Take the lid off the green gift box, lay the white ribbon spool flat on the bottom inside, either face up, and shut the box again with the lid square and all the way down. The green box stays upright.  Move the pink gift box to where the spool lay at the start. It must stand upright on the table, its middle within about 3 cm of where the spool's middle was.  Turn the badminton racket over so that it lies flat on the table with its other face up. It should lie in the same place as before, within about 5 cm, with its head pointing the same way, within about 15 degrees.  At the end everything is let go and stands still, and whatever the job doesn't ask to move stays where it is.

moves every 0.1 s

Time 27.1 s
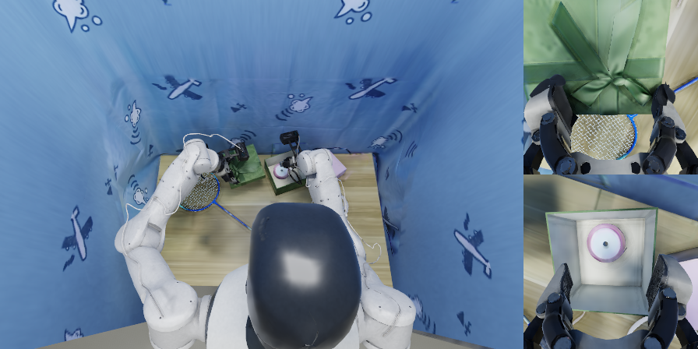C568 R529781379472586542593514533086e565743280 L469773365540590516534501406088e406717285

R559515485499503505500e542515479
R558512486499503504500
R541505489499502503500
R530503492499501502500
R514501496
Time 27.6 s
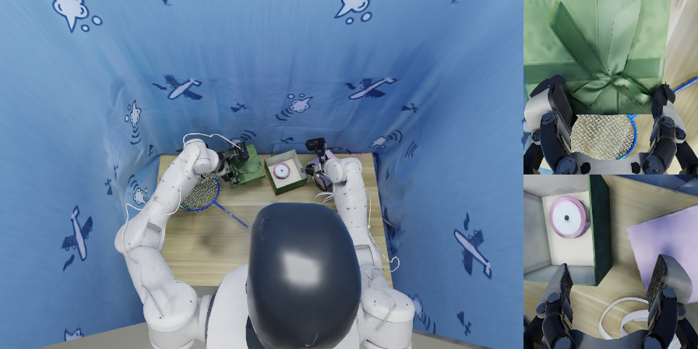C568 R549785374467585541593521531086e579748272 L469773365540590516534501406088e406717285

R507501498e510499498
Re508499499
R503500500
hold
hold
hold
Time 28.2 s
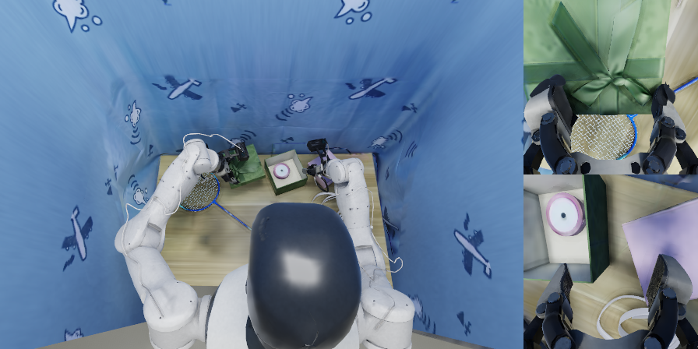C568 R550785373467585541593521531086e581748272 L469773365540590516534501406088e406717285

R501501500500500500460
R501503500500500500460
R500505500500500500460
R500507499500500500460e510499498
R500510497500500501460e512499497
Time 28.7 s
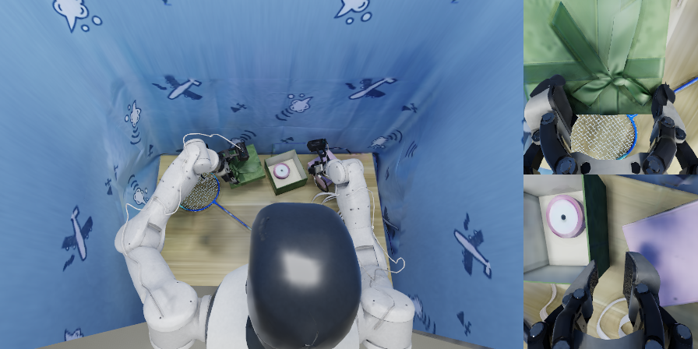C568 R550786374467584542593521531019e583747272 L469773365540590516534501406088e406717285

R502512497500500500472
R501514497499500500491
R500515497
R500514498
R499513498e507499498
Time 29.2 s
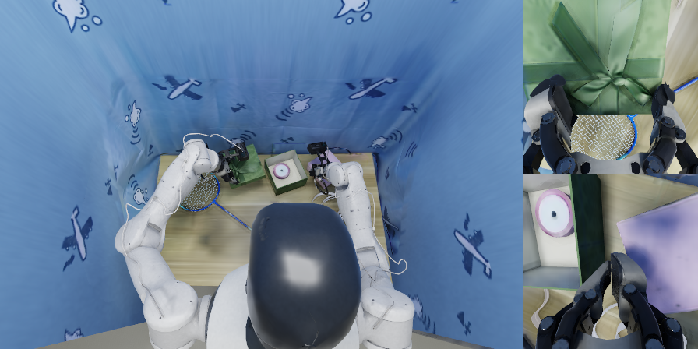C568 R550791373466584542593522530000e584748270 L469773365540590516534501406088e406717285

R499512498e508499498
R502510498
R500508499
R500508499
R499509498
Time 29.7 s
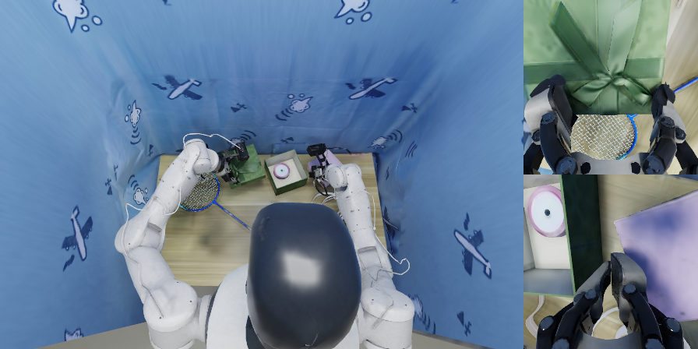C568 R551795373467584542593521530000e586747270 L469773365540590516534501406088e406717285

R499508498
R499507498
R499506499
R499505503500502500500
R500503506500504500500e502497504
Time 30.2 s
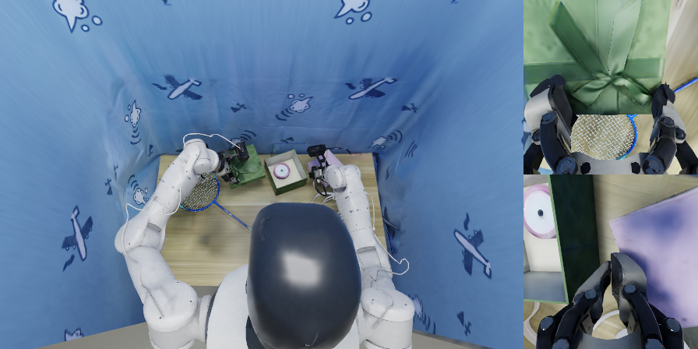C568 R551797374468585542593521529000e586748270 L469773365540590516534501406088e406717285

R502501512500507500500e500496507
R507501516500509500500
R508501518501511499500
R509502520501513498500
R510502518502513496500
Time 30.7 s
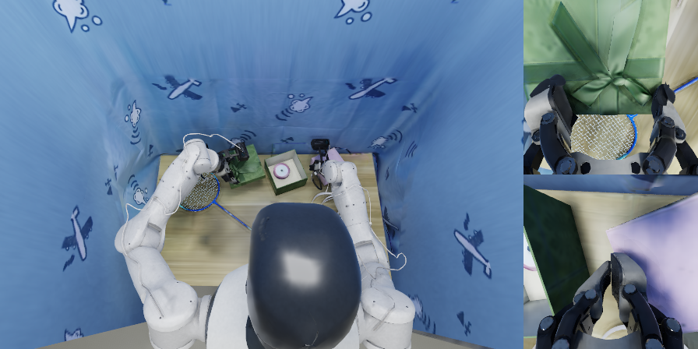C568 R554797382477584549597519512000e583746274 L469773365540590516534501406088e406717285

R511501517503513495500
R512502514503512494500
R513502512503512493500
R515503509503512492500
R516503508503511491500
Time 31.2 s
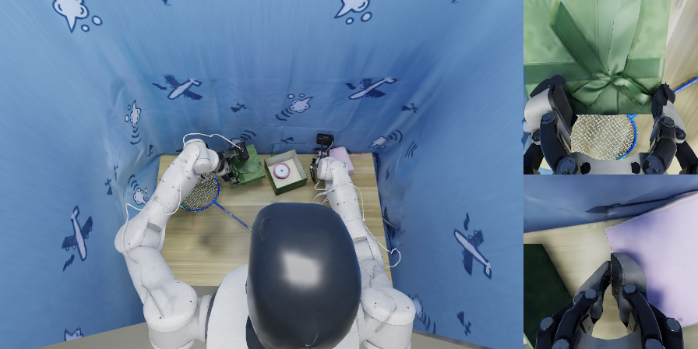C568 R563797390502582558599506487000e579744277 L469773365540590516534501406088e406717285

R520503506501509493500
R523502504500509496500
R522501503500507498500
R517502502500504500500
R511502500
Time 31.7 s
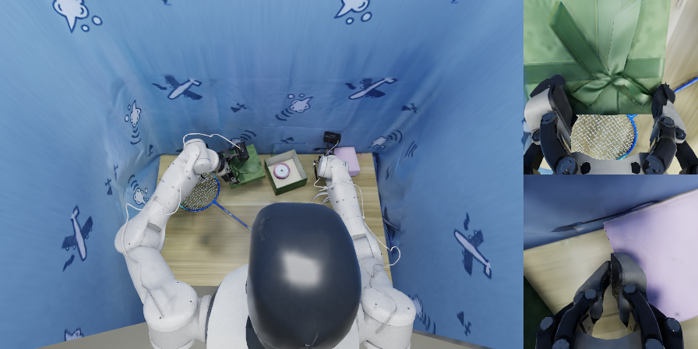C568 R572797392513581558597501477000e579743279 L469773365540590516534501406088e406717285

R505502499
hold
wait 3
R507502497 L507500500501501499490
R513503495 L514499500
R526502494 L530498498503500498490
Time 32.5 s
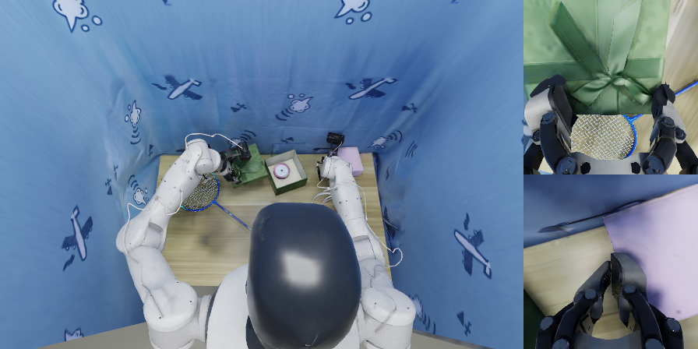C568 R575798391513581558597501476000e580744278 L471773365541590516533502406088e407717285

R532501495 L541498498504501497490
R530500494 L554497495505502496490
R521500494 L558497496506501496490
R508493497 L561497494506502496490
R500486500 L559497495505502496490
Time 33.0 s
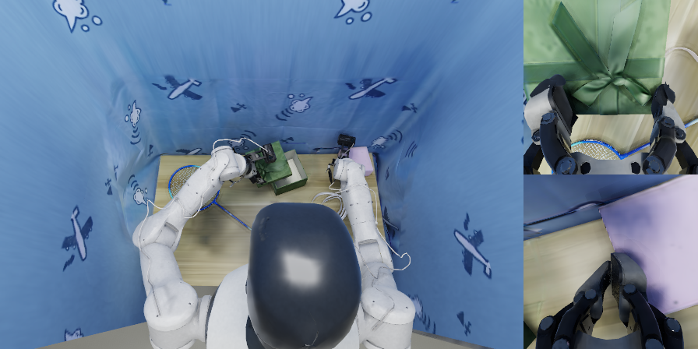C568 R586797388513581557597501476000e587744275 L499771365547584526533510406088e417723288

R493472500 L549500495504501497490
R491461499 L539504496503501497490
R489459486 L522511498e516511498
R490462472 L511515498e511511496
R492475472 L503511499
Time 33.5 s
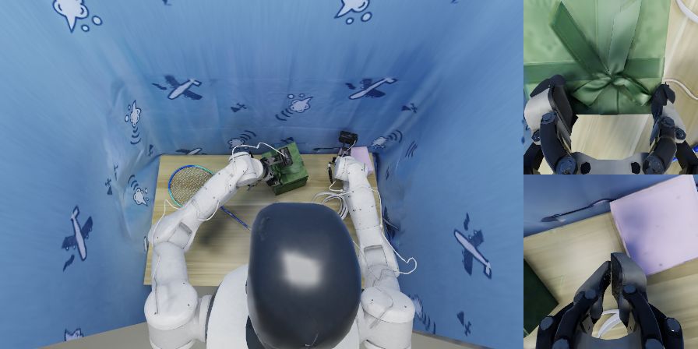C568 R582781382513581557597502475000e591745272 L513773364550582529533513406088e426727289

R494484480 L501504499
R496493490
R498498497
hold
hold
L501501498502499500490
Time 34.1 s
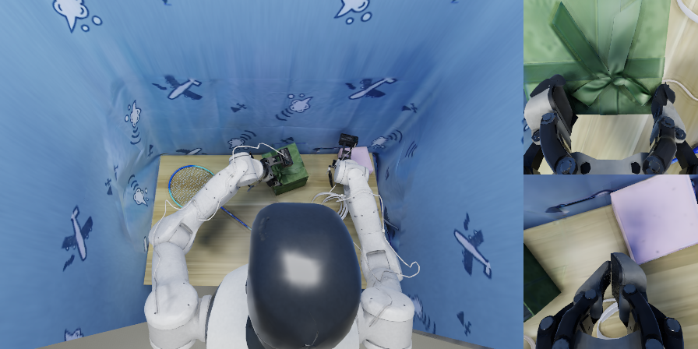C568 R581777377513581558597501476000e593746269 L513774364550582529533513407088e426727289

L502501496
L503502493
L501504496
L499506498
L499507500
